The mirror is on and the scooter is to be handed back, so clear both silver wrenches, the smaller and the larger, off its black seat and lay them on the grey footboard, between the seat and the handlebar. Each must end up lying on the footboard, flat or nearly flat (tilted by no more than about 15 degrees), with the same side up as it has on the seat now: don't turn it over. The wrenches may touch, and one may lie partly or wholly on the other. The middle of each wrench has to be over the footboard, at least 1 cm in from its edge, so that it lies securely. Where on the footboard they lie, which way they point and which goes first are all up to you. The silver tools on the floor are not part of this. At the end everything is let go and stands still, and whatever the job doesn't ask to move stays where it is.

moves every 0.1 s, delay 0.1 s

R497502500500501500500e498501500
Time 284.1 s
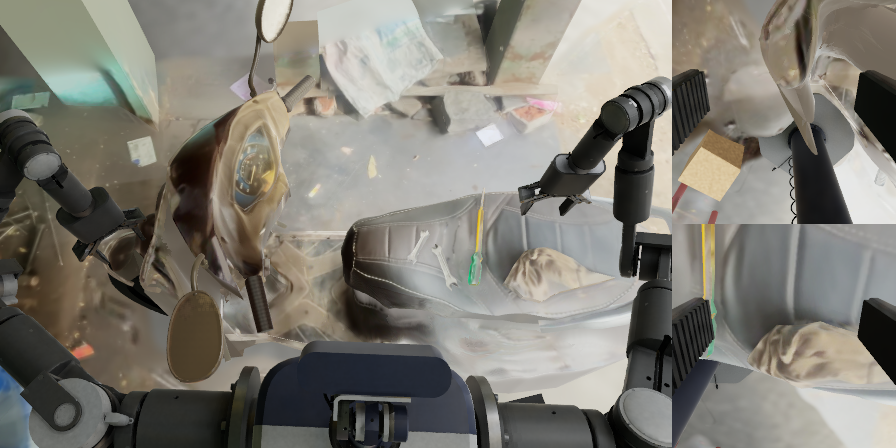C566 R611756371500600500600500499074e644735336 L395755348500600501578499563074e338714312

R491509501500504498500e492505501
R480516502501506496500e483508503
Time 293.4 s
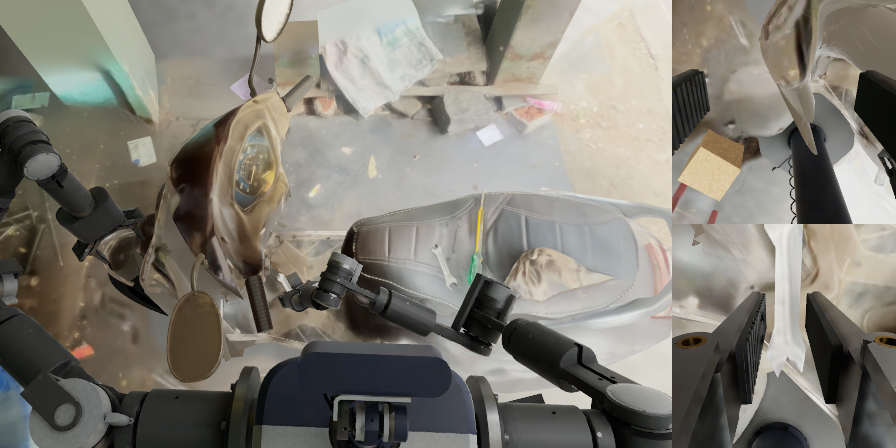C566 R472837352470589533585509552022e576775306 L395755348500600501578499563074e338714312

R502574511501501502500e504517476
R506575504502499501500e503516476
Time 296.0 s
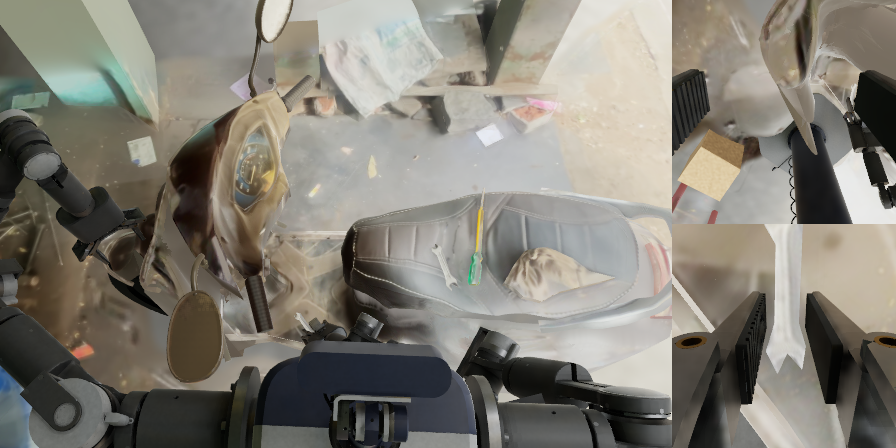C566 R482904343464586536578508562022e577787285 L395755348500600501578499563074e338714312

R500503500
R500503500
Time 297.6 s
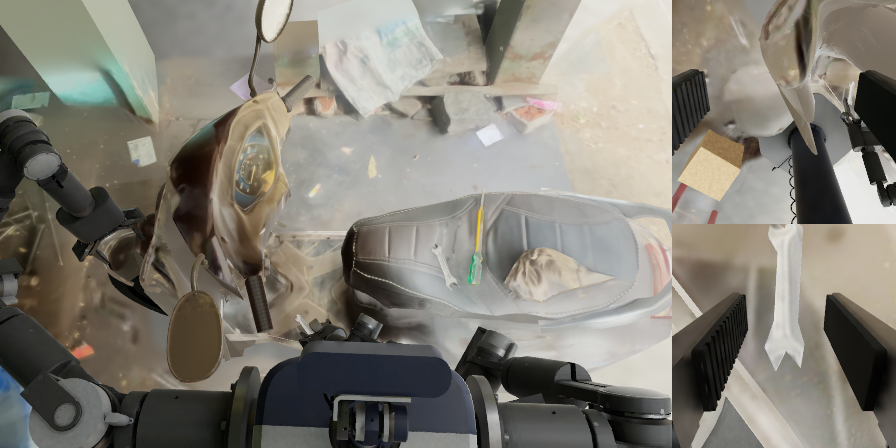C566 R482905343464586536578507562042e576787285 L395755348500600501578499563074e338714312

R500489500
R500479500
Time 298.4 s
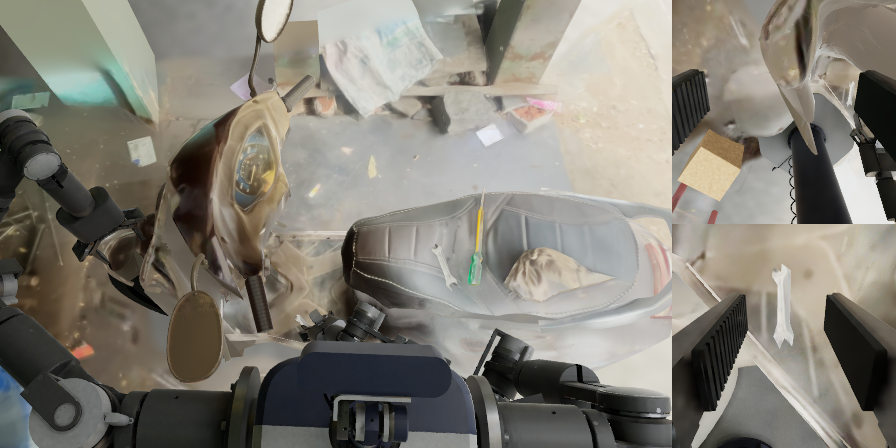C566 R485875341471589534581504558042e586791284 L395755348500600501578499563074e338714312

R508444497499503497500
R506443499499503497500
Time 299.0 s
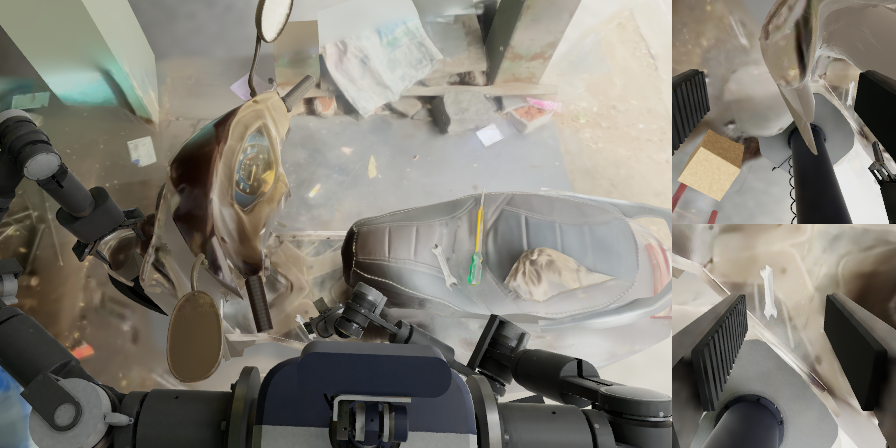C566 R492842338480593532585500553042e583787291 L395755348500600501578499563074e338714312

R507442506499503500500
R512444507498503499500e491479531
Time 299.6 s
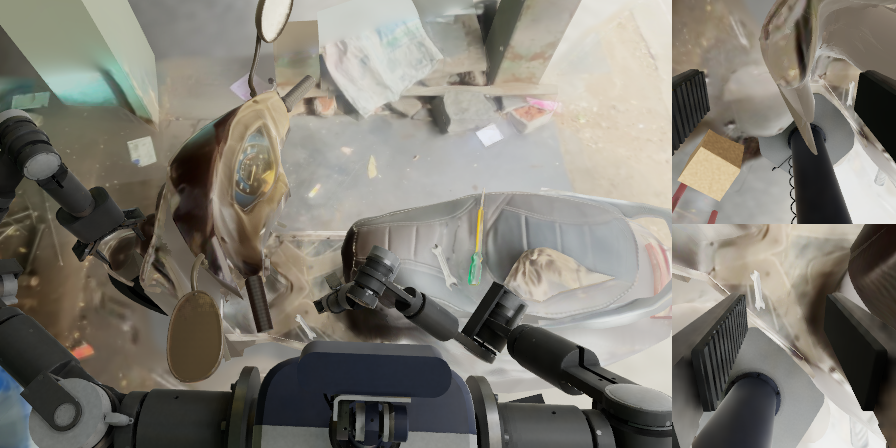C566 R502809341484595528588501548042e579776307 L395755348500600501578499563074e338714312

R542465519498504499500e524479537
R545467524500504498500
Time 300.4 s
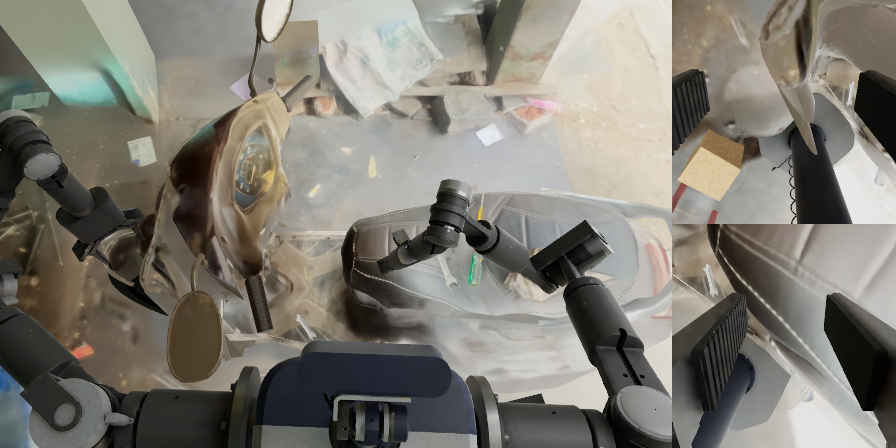C566 R540781354488597522592503539043e614746338 L395755348500600501578499563074e338714312

R551468525500504498500
R549468523499504498500
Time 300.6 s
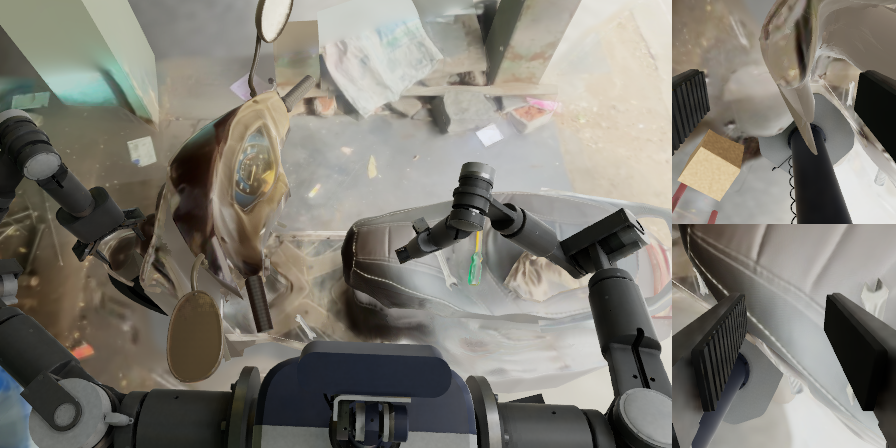C566 R548776357490597522593501537043e622740340 L395755348500600501578499563074e338714312

R541473519499504499500
R535477516499504500500
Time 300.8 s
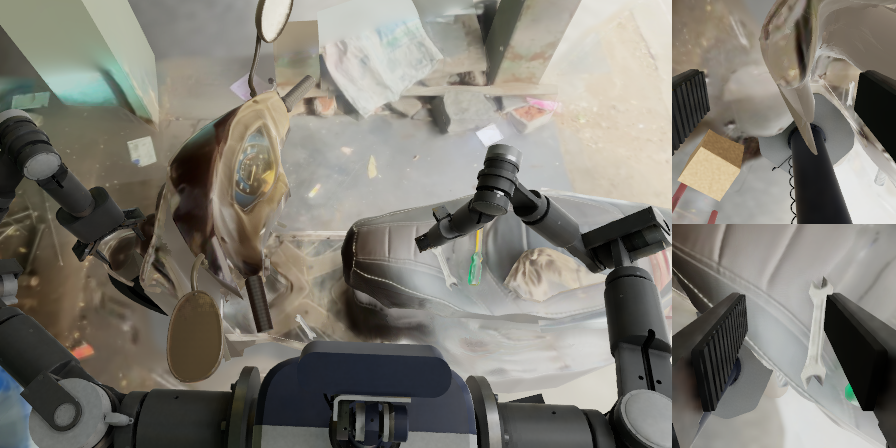C566 R559769361492597521594500535043e630734341 L395755348500600501578499563074e338714312

R520487509
R506496504
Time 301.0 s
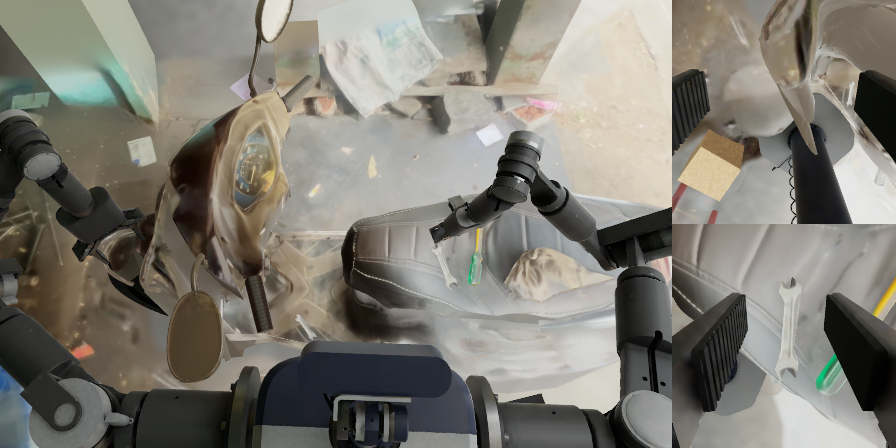C566 R564766363492598521594501533043e633732341 L395755348500600501578499563074e338714312

hold
Re502496501
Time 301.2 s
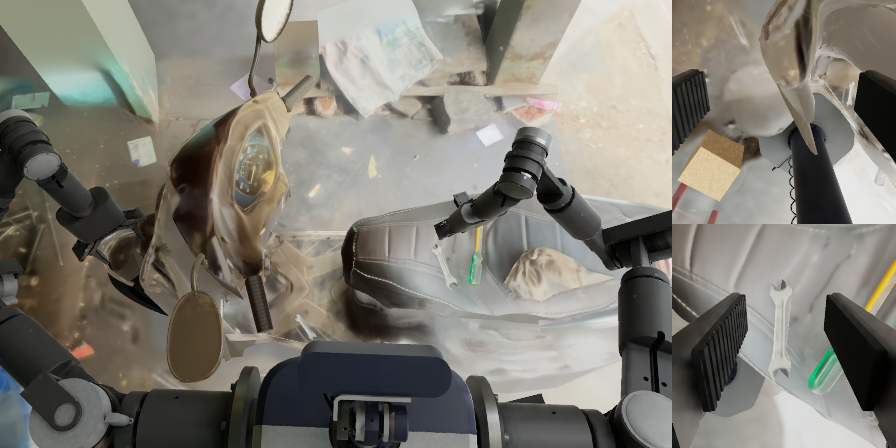C566 R565766364492598521595501532043e634732340 L395755348500600501578499563074e338714312

R499500500e500498501
R495501500501499499500e499495502
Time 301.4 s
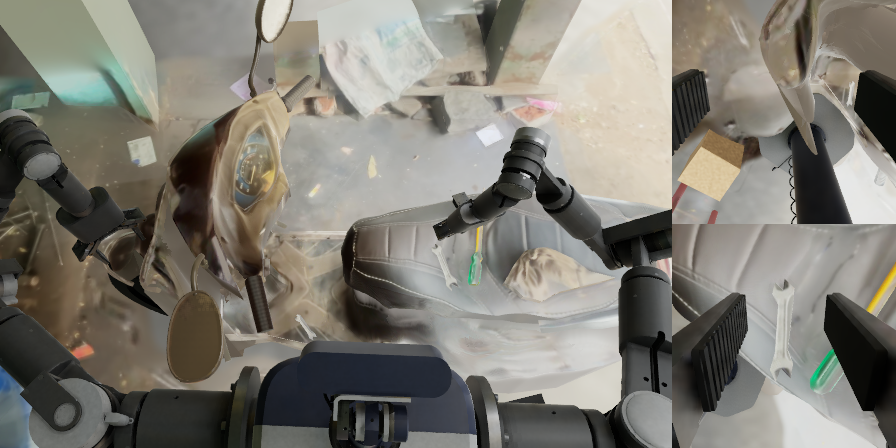C566 R564766363492598521594501533043e634731341 L395755348500600501578499563074e338714312

R487504498502497500500e501488503
R483506497503496500500e504481503
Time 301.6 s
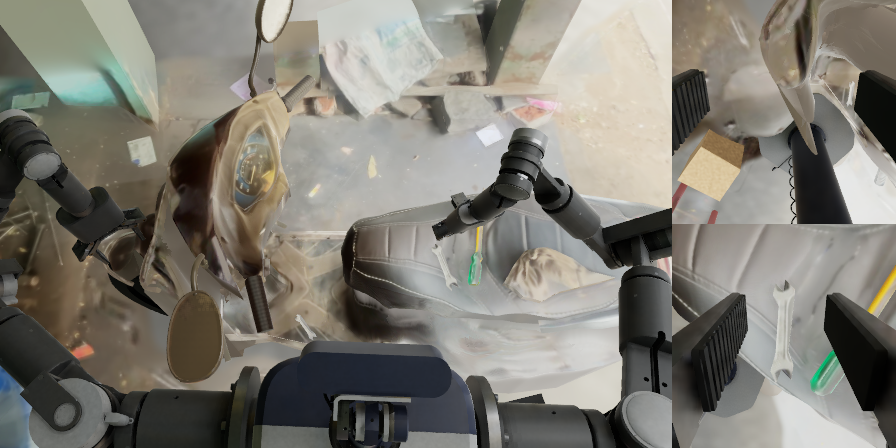C566 R562766363492597522594501534043e635729341 L395755348500600501578499563074e338714312

R483509496504496499500e505475504
R483513494504496499500e506470504
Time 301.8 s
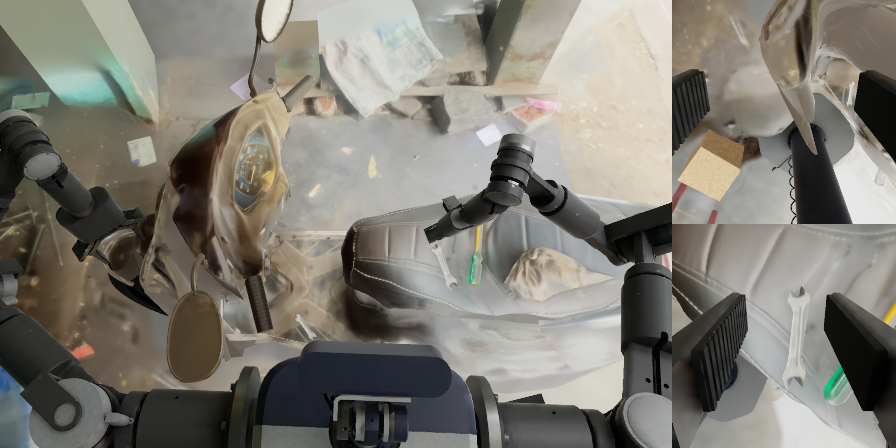C566 R557768363491597524593500537043e636725342 L395755348500600501578499563074e338714312

R485517491502496499500e508466503
R491521489501497498500e508462502
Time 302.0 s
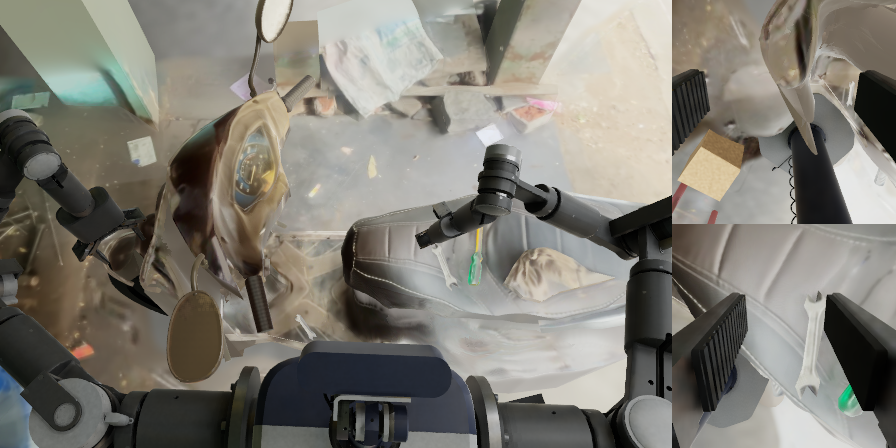C566 R553772360490596525592499540043e637718342 L395755348500600501578499563074e338714312

R498524489e509460500
R505526490e510458498
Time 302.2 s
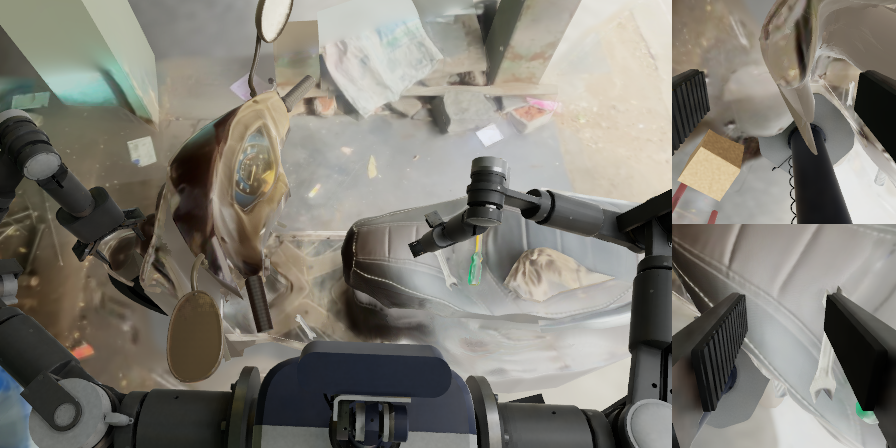C566 R551777358490596525591499541043e639710342 L395755348500600501578499563074e338714312

R512527491499502498500e510458497
R519527492499504497500e508459495
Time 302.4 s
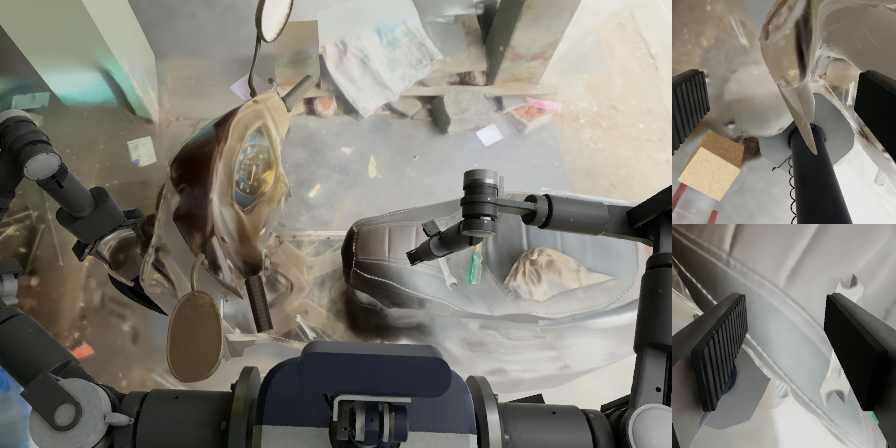C566 R552783355491597524592499540043e641702342 L395755348500600501578499563074e338714312

R523525495499505497500e508461494
R525521496498506498500e508464492
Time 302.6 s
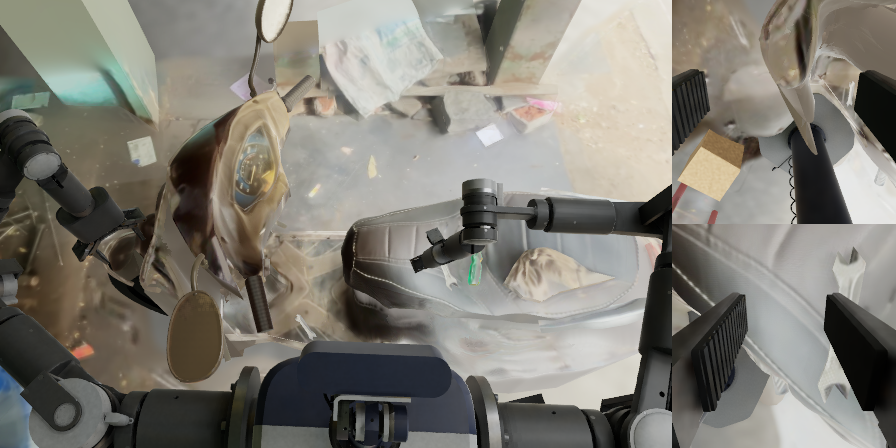C566 R557789354493597523593498537043e642695340 L395755348500600501578499563074e338714312

R525517499499506499500e508468492
R523513501499506499500e506473492
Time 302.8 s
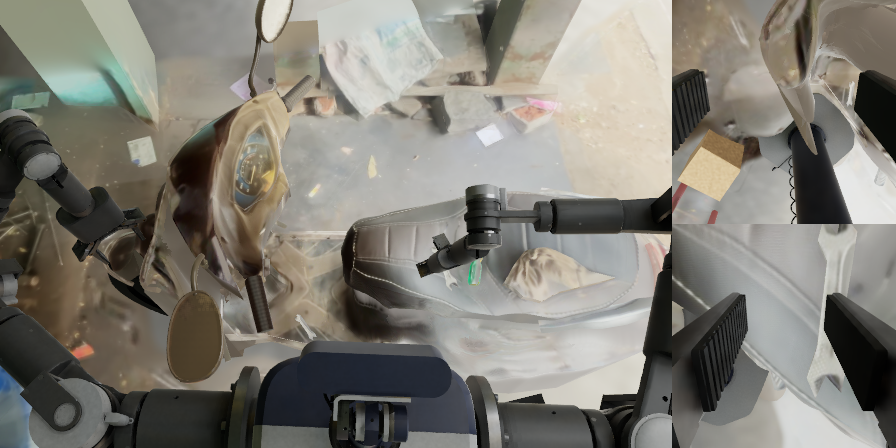C566 R561792353494597522595498533043e644688339 L395755348500600501578499563074e338714312

R519509501499505499500e504480494
R513505501500503499500e502488496
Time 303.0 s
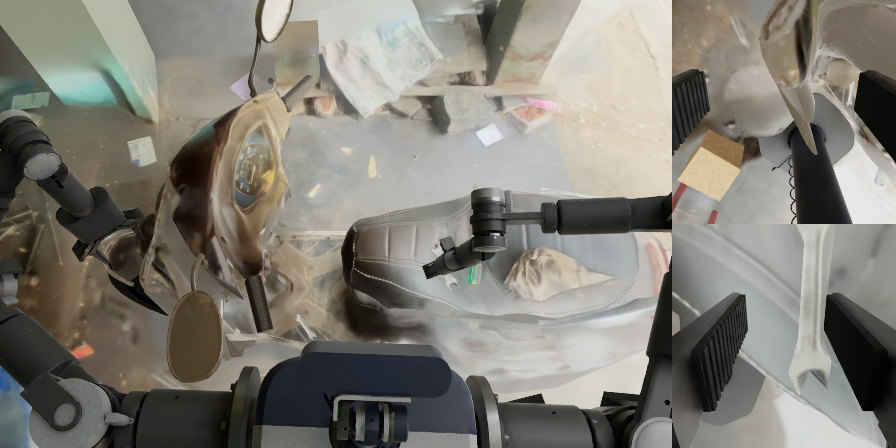C566 R564794352495597522595498530043e644685338 L395755348500600501578499563074e338714312

R506502501e501495498
R502501500
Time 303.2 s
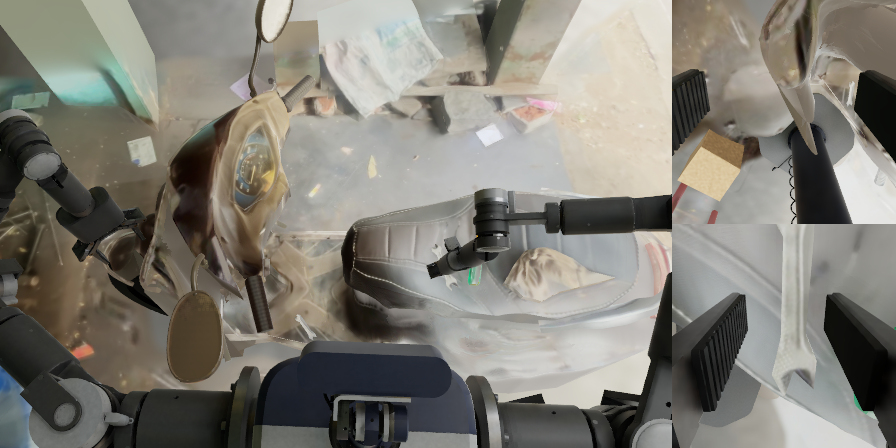C566 R566795353496597522596497528043e645683337 L395755348500600501578499563074e338714312

hold
hold
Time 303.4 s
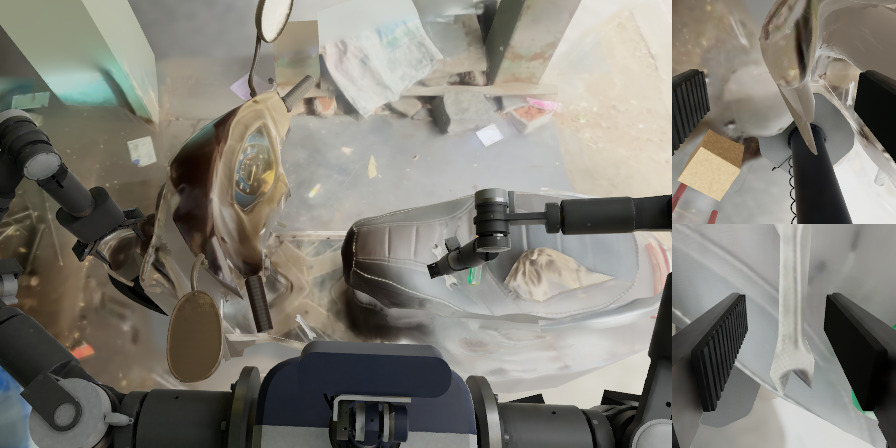C566 R566795353496597522596497528043e645683337 L395755348500600501578499563074e338714312

hold
R501501501
R501502501
R501502500
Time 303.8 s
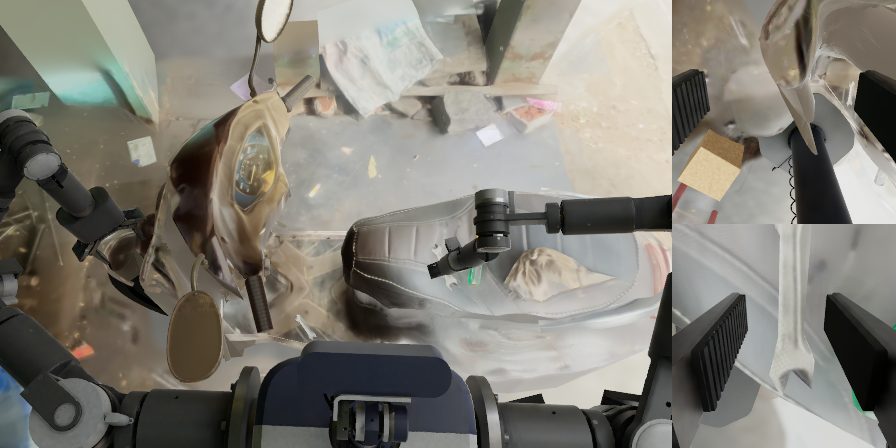C566 R566795353496598522596497528043e645683337 L395755348500600501578499563074e338714312

R501502500
R501502500e497491499
R502502501e496489499
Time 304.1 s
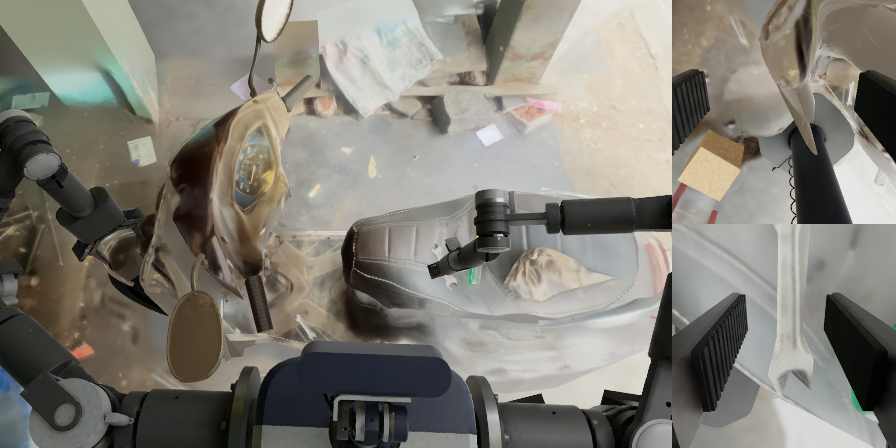C566 R567796352496598521596498528043e645682337 L395755348500600501578499563074e338714312

R503501502
R501502501
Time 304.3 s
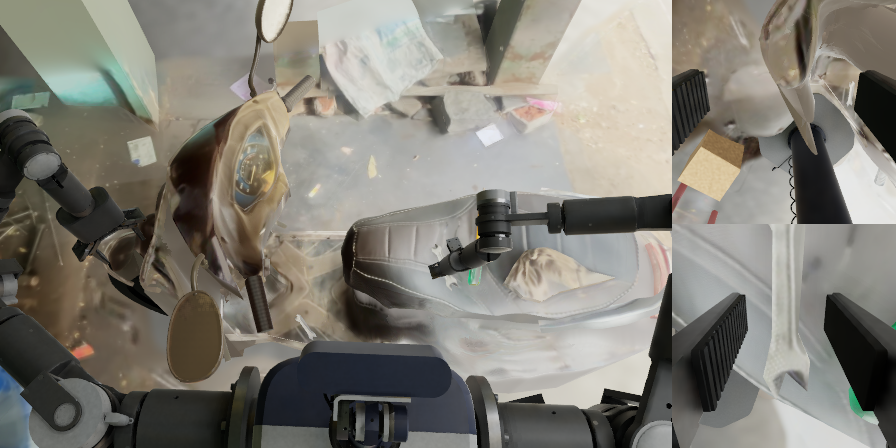C566 R567796353496598522596498528043e644681337 L395755348500600501578499563074e338714312

R500503500
R500503500
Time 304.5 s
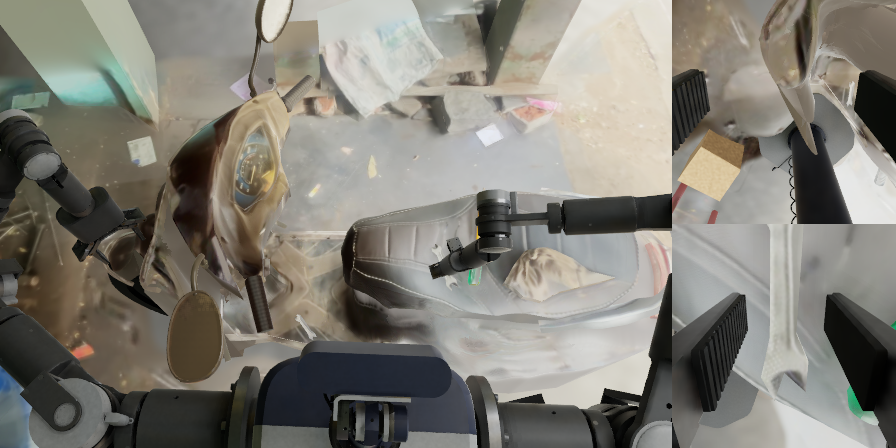C566 R567797353496598522596497528043e644680337 L395755348500600501578499563074e338714312

R500503500e495491500
R500503500e494490499
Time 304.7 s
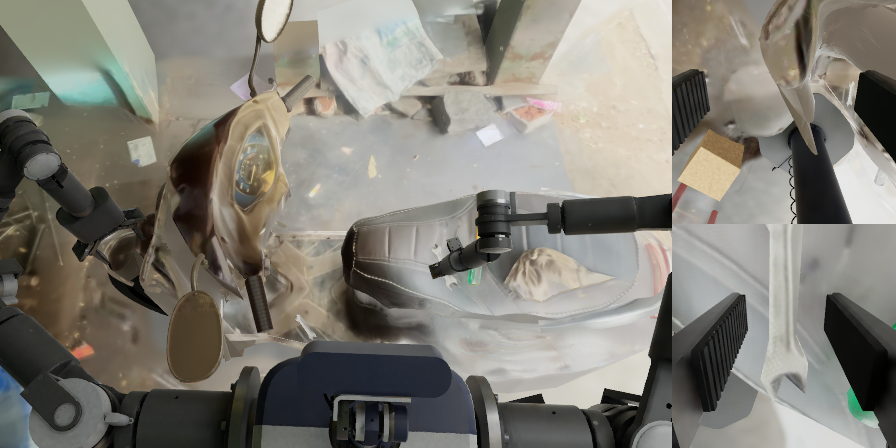C566 R567797353496597522596498528043e644680337 L395755348500600501578499563074e338714312

R500500500
R500500500
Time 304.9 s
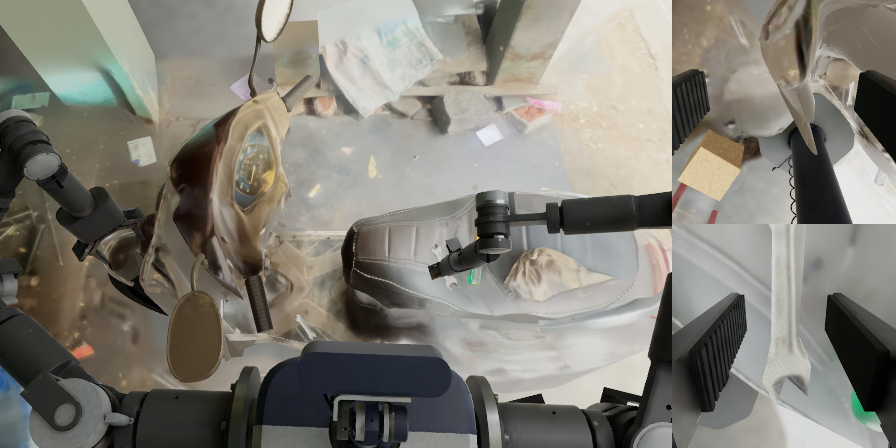C566 R567797353496597522596498528044e643678337 L395755348500600501578499563074e338714312

hold
hold
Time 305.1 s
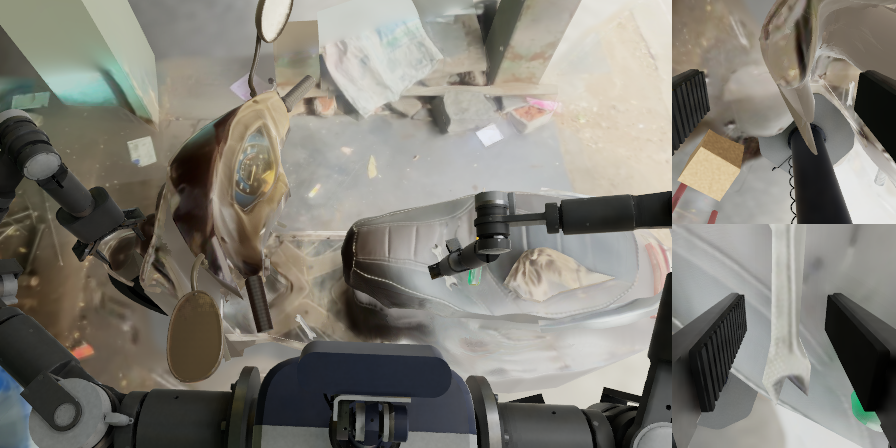C566 R567797353496597522596497528044e643678337 L395755348500600501578499563074e338714312

hold
R500499500500500500495
R500499500500500500495
R500499500500500500495
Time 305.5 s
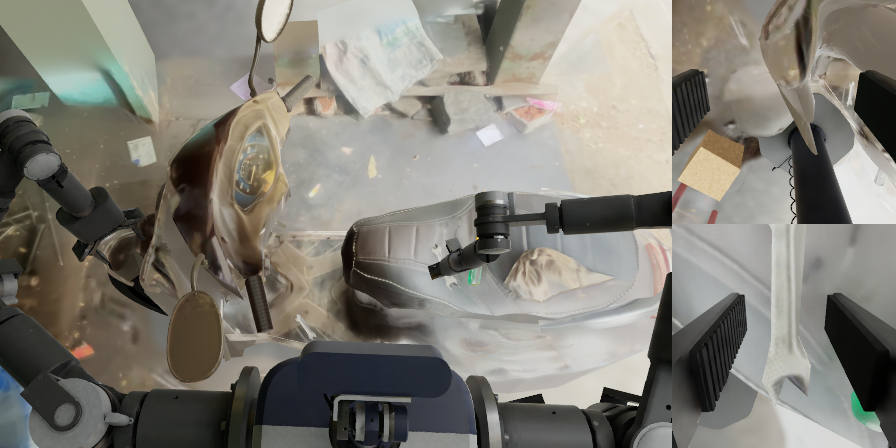C566 R567797353496597522596497528042e643678337 L395755348500600501578499563074e338714312

R500499500500500500492
R500500500500500500492
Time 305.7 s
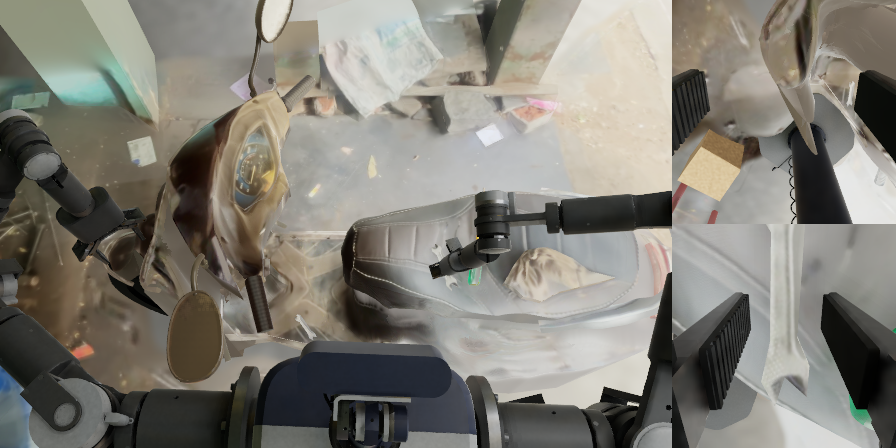C566 R567797353497597522596497528037e643678337 L395755348500600501578499563074e338714312

R500500500500500500492
R500500500500500500492
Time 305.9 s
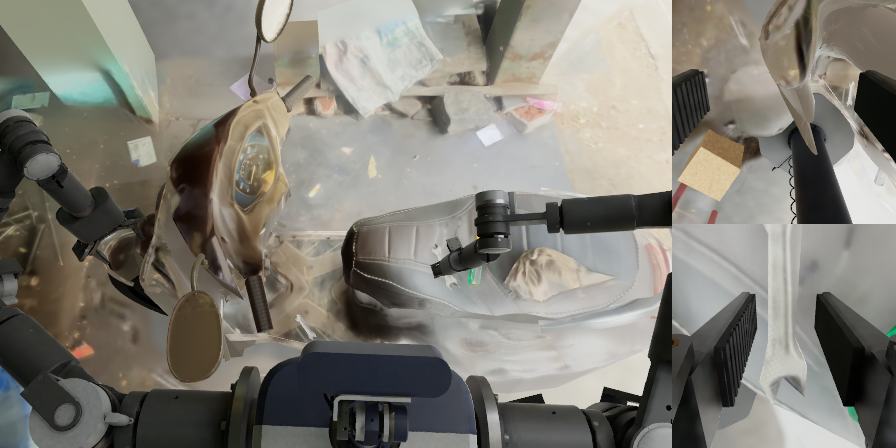C566 R567797353497597522596497528032e643678337 L395755348500600501578499563074e338714312

R499500500500500500492
R499500500500500501492
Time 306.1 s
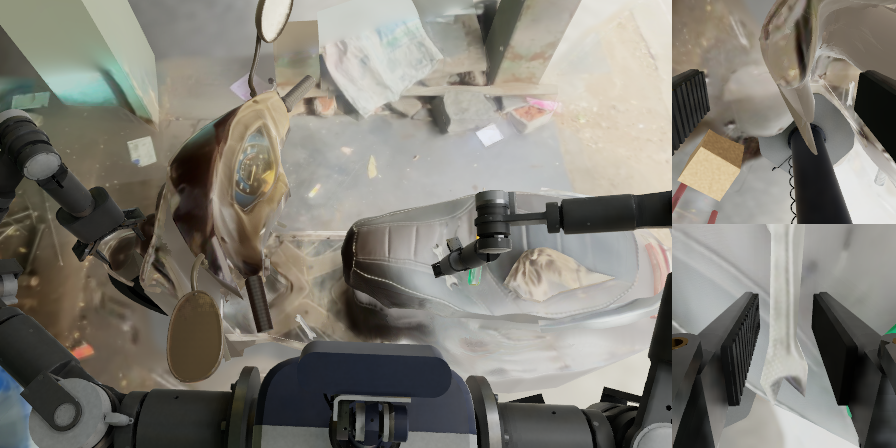C566 R567797354497597523596497528027e643678337 L395755348500600501578499563074e338714312

R499500499500500501492
R500500499500500500495
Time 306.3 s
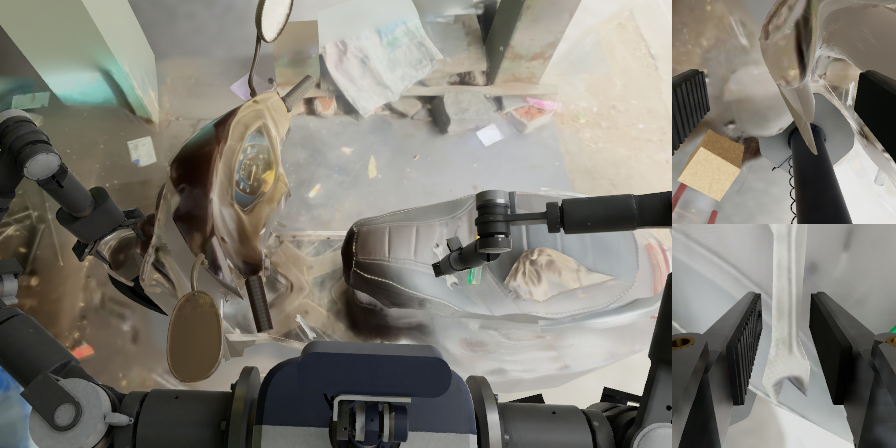C566 R567797354496597523596497528026e643678337 L395755348500600501578499563074e338714312

R499490499500500500495
R499480500500500500506
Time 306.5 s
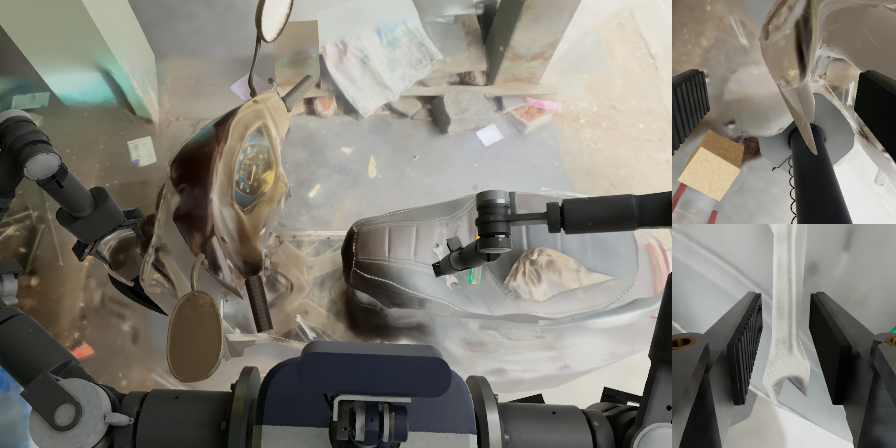C566 R567796353497598522596497528026e643677336 L395755348500600501578499563074e338714312

R485470498500498500500
R470463495500495501500
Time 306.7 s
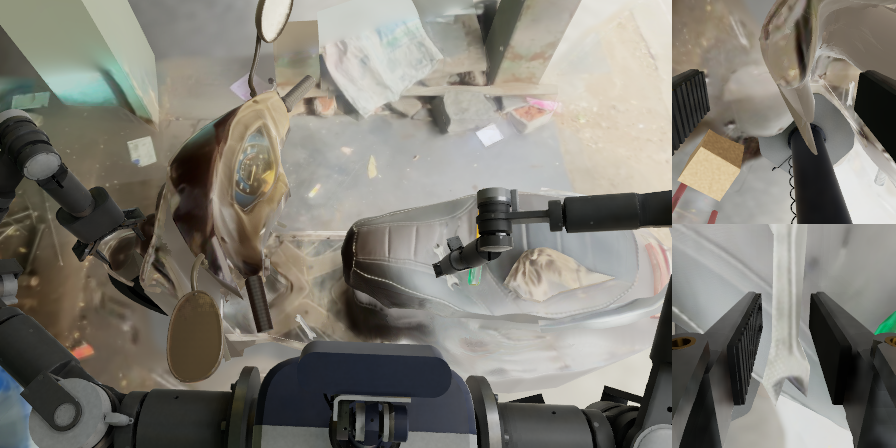C566 R566792352497598521596497528026e642675336 L395755348500600501578499563074e338714312

R458463492500493502500e472474498
R454465491500493502500e467475499
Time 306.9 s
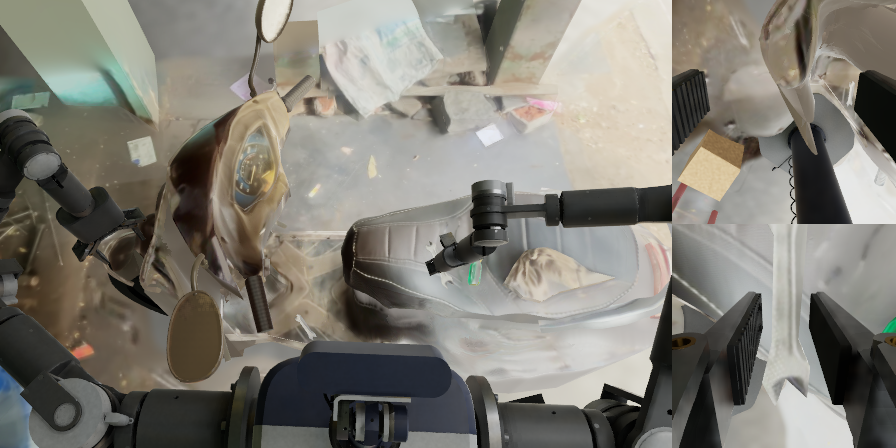C566 R557783350494598520594499533026e637669335 L395755348500600501578499563074e338714312

R452466491500493501500
R452467490500493501500
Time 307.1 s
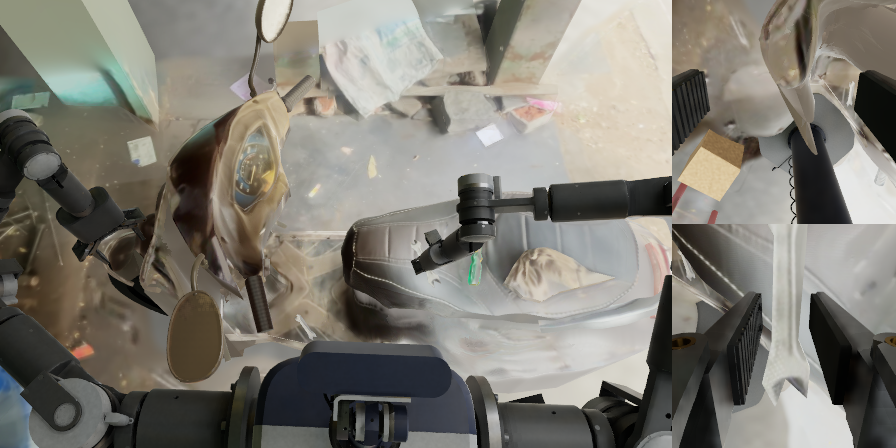C566 R550778349493598520593500536026e632666336 L395755348500600501578499563074e338714312

R471481494500495501500
R490494499
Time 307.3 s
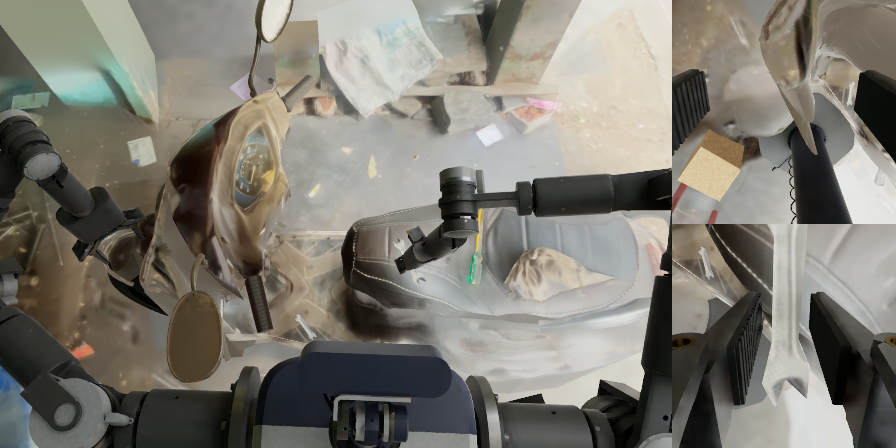C566 R539771347490598519591501542026e625664336 L395755348500600501578499563074e338714312

hold
hold
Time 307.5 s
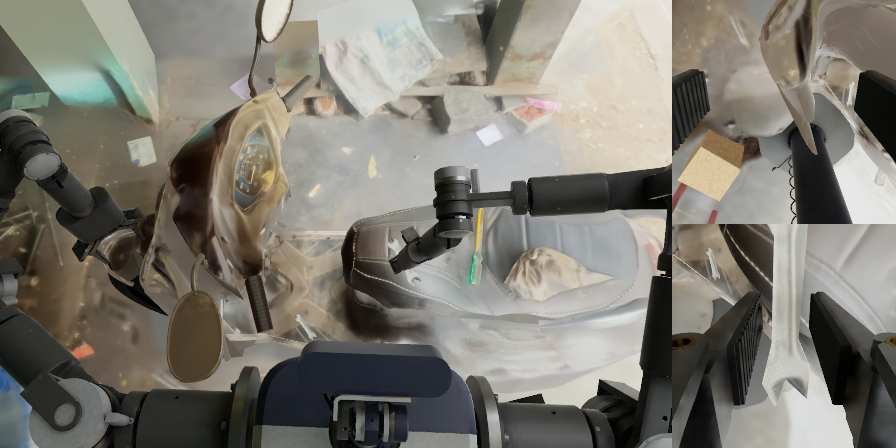C566 R539771347490598520591501542026e624663336 L395755348500600501578499563074e338714312

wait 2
R499502500e499502501
R497507500501498500500e497508505
R493513499501494499500e493518510
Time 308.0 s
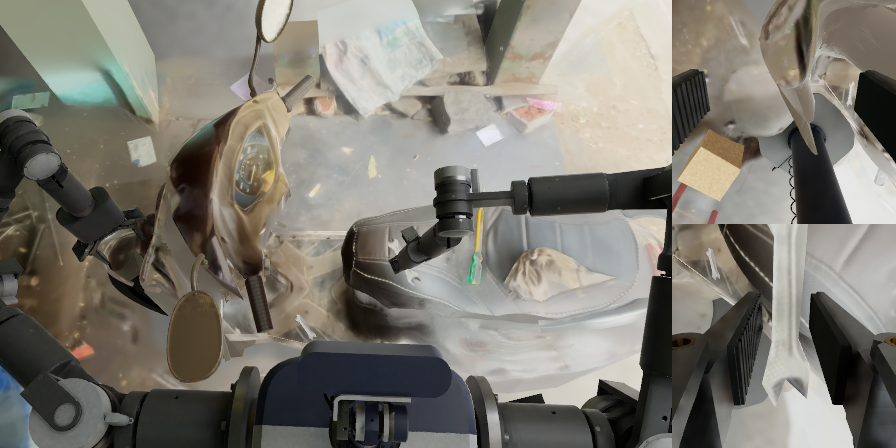C566 R539772348490598520591500542026e624664336 L395755348500600501578499563074e338714312

R488520498501492499500e489529514
R483526497502490499500e486539517
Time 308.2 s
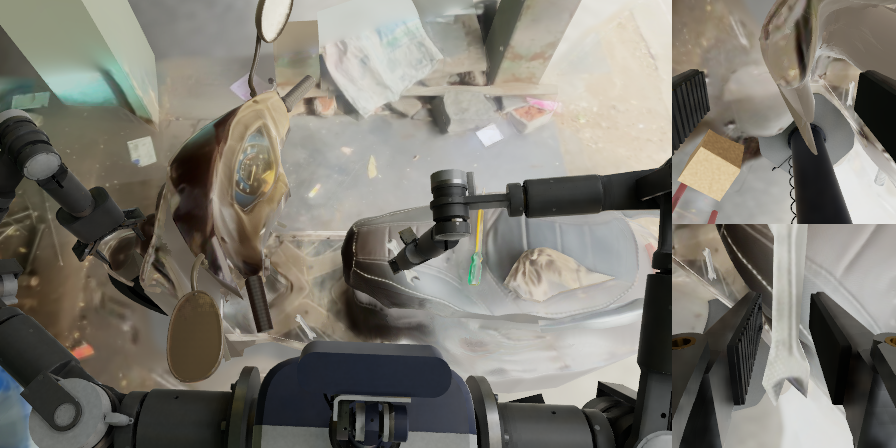C566 R538775348491597521589499546026e623668339 L395755348500600501578499563074e338714312

R478531496502489499500e482549518
R472534493502488500500e480558517
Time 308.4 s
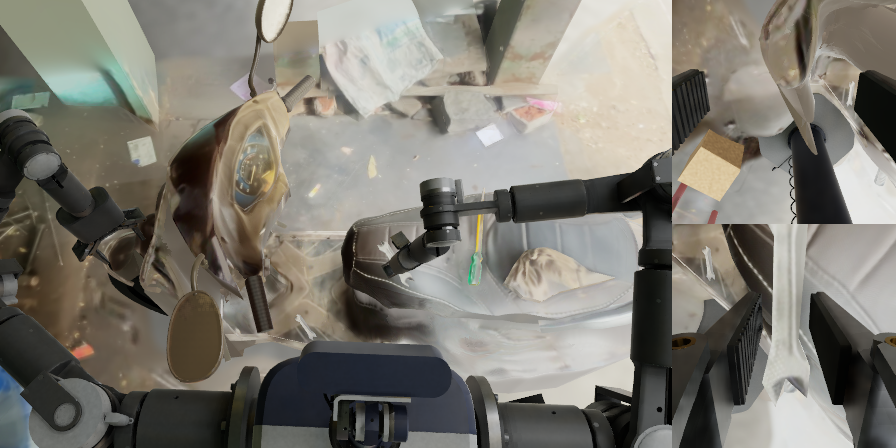C566 R534782349490597523584496555026e619680343 L395755348500600501578499563074e338714312

R466535490502488501500e478565514
R462535487502489503500e477570509
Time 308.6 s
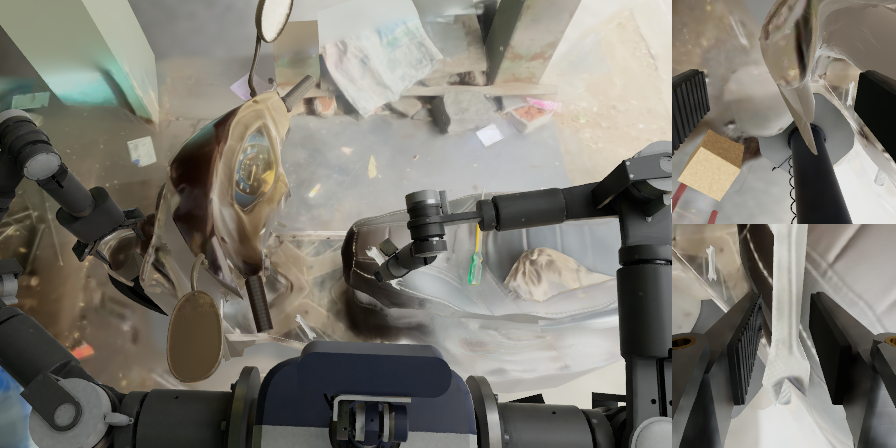C566 R529787349488596525580494560026e616689345 L395755348500600501578499563074e338714312

R458534485502490504500e476575503
R457532483502492505500e475578496
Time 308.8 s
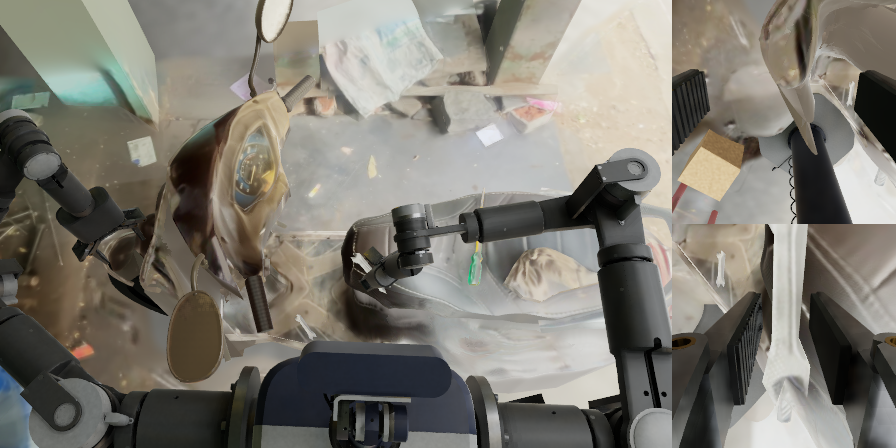C566 R521793348485595527574493566026e612703347 L395755348500600501578499563074e338714312

R456529481501495505500e474579488
R459526480501497505500e473579480
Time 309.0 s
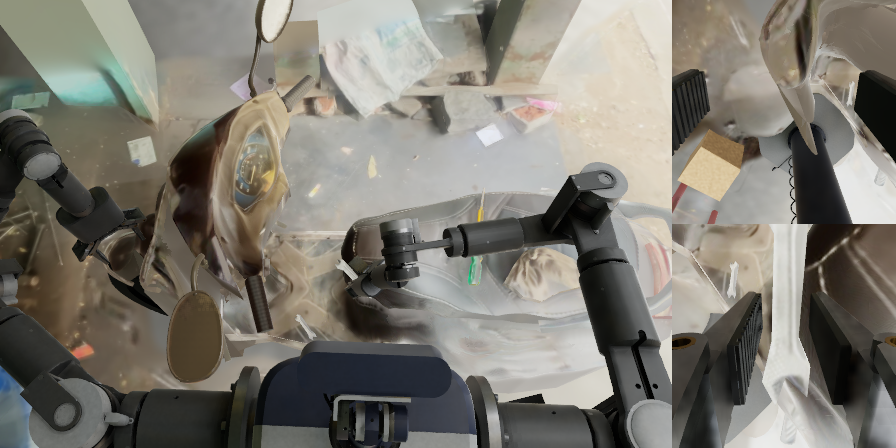C566 R510801346479593529571493571026e605723345 L395755348500600501578499563074e338714312

R461524480500500506500e474576473
R466522480499502505500e475571467
